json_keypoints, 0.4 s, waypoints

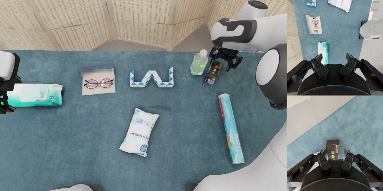R 575 -374 46, -14 10 -98, -54 -84 0, 65. L 325 382 323, 1 0 -100, -100 0 -1, 85. Camera 67 0 903, 39 -1 -92, -3 -100 0
{"right": {"points": [592.6, -385.4, 163.9, 598.3, -338.1, 45.8, 552.4, -409.8, 45.5]}, "left": {"points": [323.3, 381.4, 443.4, 272.1, 381.7, 322.8, 377.0, 382.1, 323.9]}}

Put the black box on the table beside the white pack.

{"right": {"points": [600.5, -384.5, 147.4, 606.3, -337.9, 29.1, 560.3, -409.3, 29.2]}, "left": {"points": [323.4, 381.5, 443.4, 272.1, 381.7, 322.9, 377.0, 382.1, 323.9]}}
